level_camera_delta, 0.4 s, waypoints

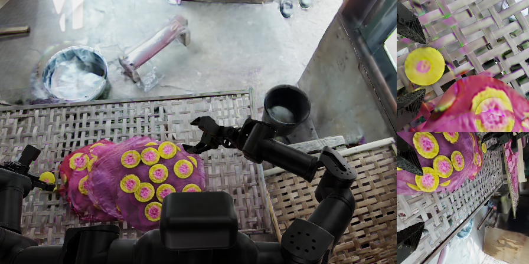R -74 1153 431, -76 59 29, 34 -2 94, 88. L -670 1292 270, 9 99 13, 90 -3 -44, 87. Camera 1283, -2 93 36, 100 2 0

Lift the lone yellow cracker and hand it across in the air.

R466508532503511512499 L500496502499500501482
